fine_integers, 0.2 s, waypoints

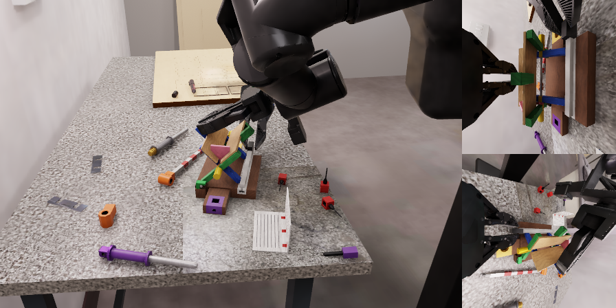R 350 -122 42, -2 71 -70, 100 3 0, 21. L 445 -10 137, 87 3 -49, -3 100 0, 16. Camera 242 755 499, 16 -86 -48, -98 -18 0
34960,-12248,4164,-17204,-17759,-7230,2108,44481,-981,13687,-351,20805,197,1596

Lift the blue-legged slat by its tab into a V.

34960,-12247,4165,-17204,-17759,-7230,2951,44481,-981,13687,-350,20805,197,0
